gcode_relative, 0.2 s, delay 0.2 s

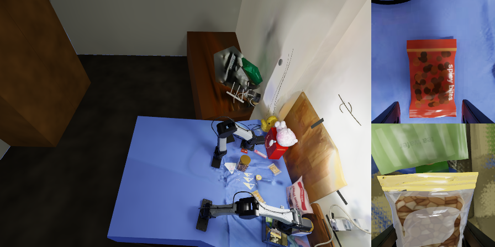R 444 -189 93, 0 -3 -100, 99 -14 0, 53. L 206 369 52, 0 33 -95, 100 -6 -2, 55. Camera -34 -550 1382, -19 59 -78, 95 30 0

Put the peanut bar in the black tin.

T1 G91 G1 X0.2 Y-2.8 Z-14.5 A0.5 B-0.4 C1.5 S50.7
T2 G91 G1 X0.0 Y0.0 Z0.0 A0.0 B0.0 C0.0 S56.3
